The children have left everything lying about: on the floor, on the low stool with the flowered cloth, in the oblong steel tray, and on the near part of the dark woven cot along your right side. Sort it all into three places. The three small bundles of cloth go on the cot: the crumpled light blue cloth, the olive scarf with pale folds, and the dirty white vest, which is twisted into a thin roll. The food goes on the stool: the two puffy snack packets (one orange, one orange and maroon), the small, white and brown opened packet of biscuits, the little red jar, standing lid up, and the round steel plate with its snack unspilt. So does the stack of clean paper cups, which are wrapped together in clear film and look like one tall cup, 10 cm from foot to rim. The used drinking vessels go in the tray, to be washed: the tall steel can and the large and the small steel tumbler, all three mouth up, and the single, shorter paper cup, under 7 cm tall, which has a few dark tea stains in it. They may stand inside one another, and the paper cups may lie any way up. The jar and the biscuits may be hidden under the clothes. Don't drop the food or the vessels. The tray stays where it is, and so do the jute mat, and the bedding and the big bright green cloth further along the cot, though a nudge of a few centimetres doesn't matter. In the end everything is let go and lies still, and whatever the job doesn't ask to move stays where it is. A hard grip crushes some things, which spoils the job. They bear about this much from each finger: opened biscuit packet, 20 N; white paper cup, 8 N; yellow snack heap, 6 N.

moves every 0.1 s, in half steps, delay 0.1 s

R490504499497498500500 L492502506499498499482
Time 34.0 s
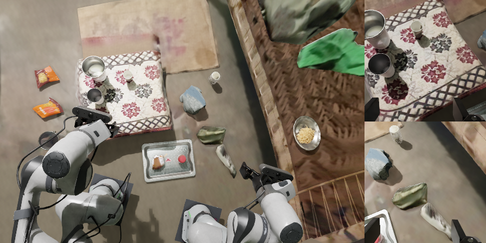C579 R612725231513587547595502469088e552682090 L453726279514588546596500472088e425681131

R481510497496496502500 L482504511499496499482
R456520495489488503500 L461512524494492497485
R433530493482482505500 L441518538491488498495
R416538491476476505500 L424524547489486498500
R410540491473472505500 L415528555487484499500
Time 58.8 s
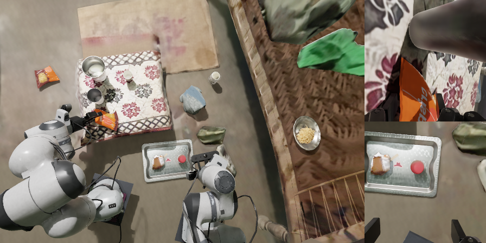C579 R559756222500600499598500518088e569666105 L430803295565565540554424535051e429659218

R495556536490518499500 L443482462
R492570544487524499500 L436456455500502500539
R488576546486526501500 L441428457503502497539
R484566545485524502500 L459414465504502496535
R482568546483528504500 L482396475501504496526
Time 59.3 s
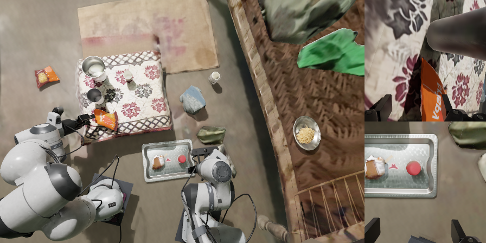C579 R560766226500600493600500508088e567661116 L419799290562567540556426536073e428658213

R481574550483532504500 L502388480500506497516
R482558540487526502500 L513412482500506497506
R482566540486528503500 L519430482501504496500
R481572539485530505500 L522448479503504494500
R481582542483536504500 L520466475500504494500
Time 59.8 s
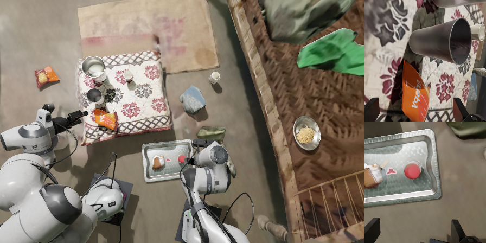C579 R559778232497599484600502490088e567655138 L418784291562567541557426536088e430654200

R479590543482538505500 L517478475500506494500
R479596543483540504500 L516484477500506494500
R478598542483540504500 L515488478498506496500
R476600541485540505500 L512490478498506496500
R476600538486538503500 L510488480498506496500
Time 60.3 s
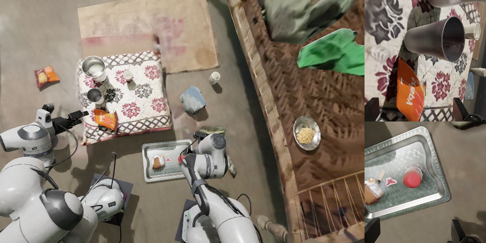C579 R558792237491597476596501471088e569654156 L419783291563567540557426536088e431654198

R476598535489536503500 L508488483
R476590529490532502500 L504490487
R476574524492526503500 L500494492
R478562518493518502500 L498498496
R479554514497514500500
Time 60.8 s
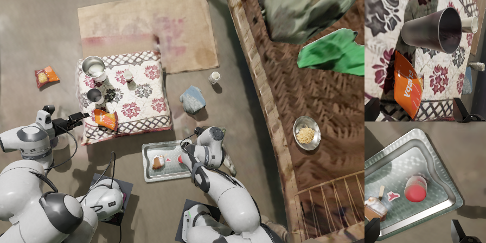C579 R557806241486595472590501456088e571657175 L420782288564566539556425535088e431654196

R481546512499510499500
R482540508500508500500
R482536505500508500500
R482530505500506500500
R482528502500506500500
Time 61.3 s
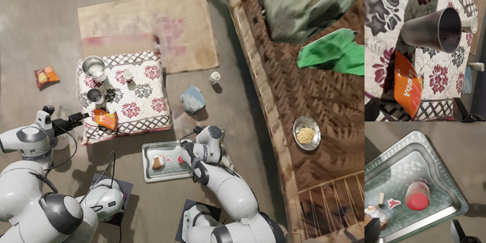C579 R557812242485595472589501454088e572659181 L420782288564566539556425535088e431654196

R480528501500506500500
R480528501500506500500
R482524499500506500500
R482520499
R482514499
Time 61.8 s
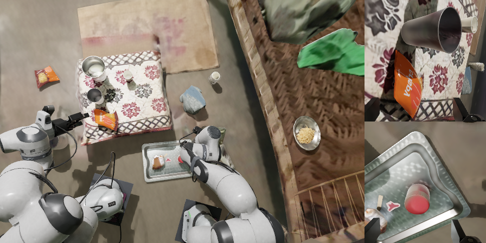C579 R556814242485595472589501454088e573660183 L420782288564566539556425535088e431654196

R482512502
R482510502
R482510502
R484510499
R490506499
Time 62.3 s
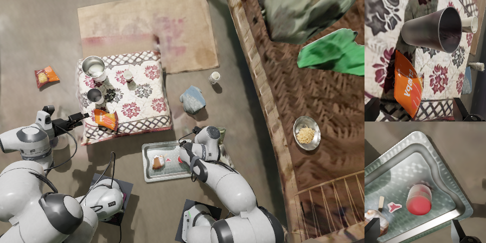C579 R555815242484595472588501452088e573661184 L420782288564566539556425535088e431654196

R494504500
hold
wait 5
R501506496
R498516493
R497538486
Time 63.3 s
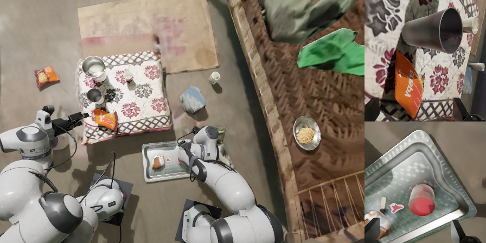C579 R554816242484595473588501452088e572662186 L419782288564566539556425535088e431654196

R493558480
R492576471
R490586466
R489588465
R490588466
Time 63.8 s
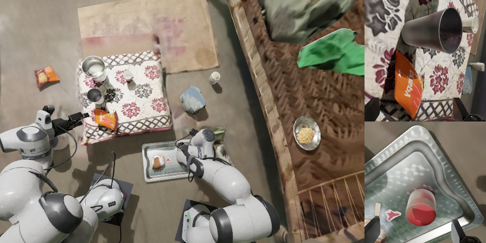C579 R552828239484595473587501451088e573666193 L420782288564566539556425535088e431654196

R490580469
R492572473
R493558478
R495548482
R495534487
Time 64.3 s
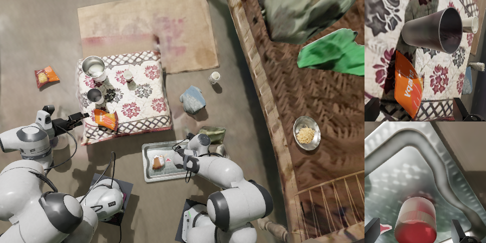C579 R550841234484595472587500451088e573673203 L420782288564566539556425535088e431654196

R497526492
R498516496
R500508500
R500504500500498500460
R501502501500498500460
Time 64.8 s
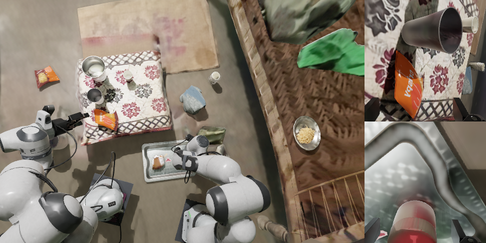C579 R550844233484595472587500451085e573676206 L420782288564566539556425535088e431654196

R500500500500498500460
R501502499500498500460
R501502499500498500460
R503502497500498500460
R503502497500498500460
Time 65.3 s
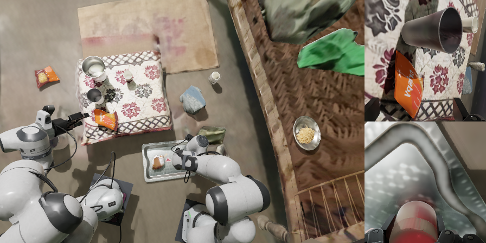C579 R550844234484595472587500451054e573675206 L420782288564566539556425535088e431654196

R503502497500498500460
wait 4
R503494497
R503486497
R503466497
R503448497
R503424497
R503404494
R504408490
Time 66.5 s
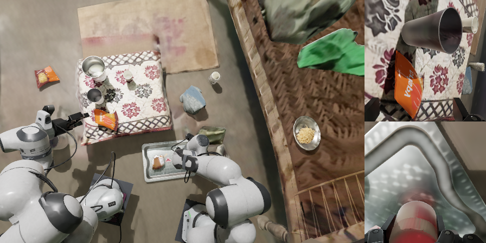C579 R550839235484595473587501451054e573673203 L420782289564566539556425535088e431654196

R504418484
R503442479
R503460476
R503474476
R502480477
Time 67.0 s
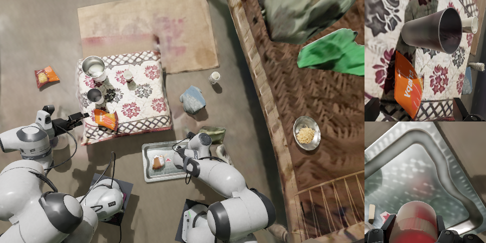C579 R550832236484595473587501451054e572667195 L420782289564566539556425535088e431654196

R500480479
R501480482
R501480487
R502484491
R504490496
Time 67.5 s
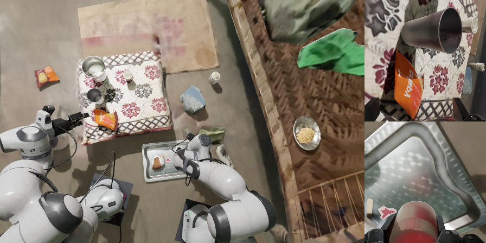C579 R550829233485595472588500452054e572666193 L420782289564566539556425535088e431654196

R504496498
hold
R501504501
R499504501
R497504503
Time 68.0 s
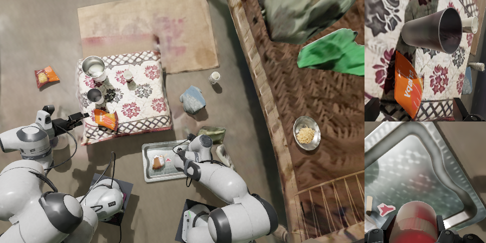C579 R550829233485595472587500452054e572665192 L420782289564566539556425535088e431654196

R497504503
R499506501
R499506501
R499506501
R499506501
R499506501
R499504501
R499504504
R499502504
R499502507
R500500506
R500500506
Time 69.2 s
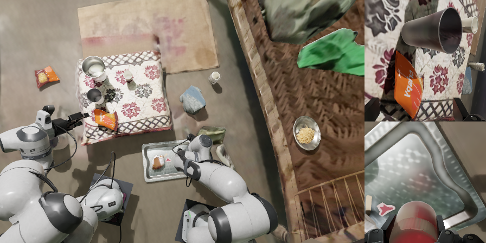C579 R550829233484595472588500452054e572665192 L420782289564566539556425535088e431654196

hold
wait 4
R495496506
R488492510
R470480527500502500490
R455468537499504499490
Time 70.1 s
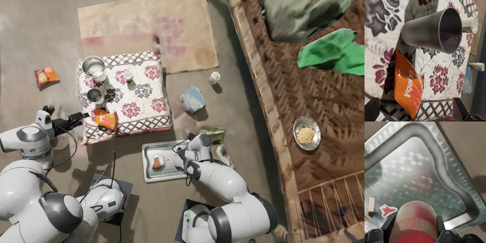C579 R549829235484595473588501452054e571665193 L420782289564566539556425535088e431654196

R440458545499508499490
R431450548497512497490
R431444548497514497490
R433440547497516497490
R437438545499518499490
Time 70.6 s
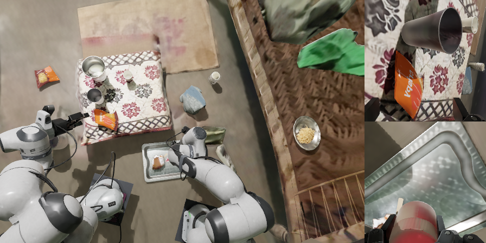C579 R538822245483595474586501448054e569665192 L420782289564566539556425535088e431654196

R437436543499518499490
R437434540497520497490
R437432540496520499490
R434432540496520499490
R434432540497520500490
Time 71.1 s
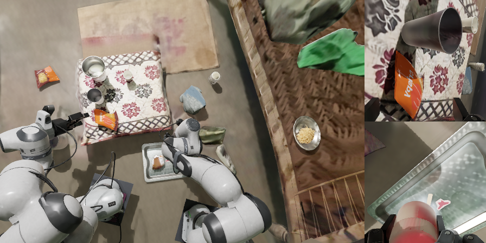C579 R527813255481595476580501440054e566665191 L420782289564566539556425535088e431654196

R435434538497520500490
R434434537497520497490
R434436537497522497490
R432436538496522499490
R432442538496522499490
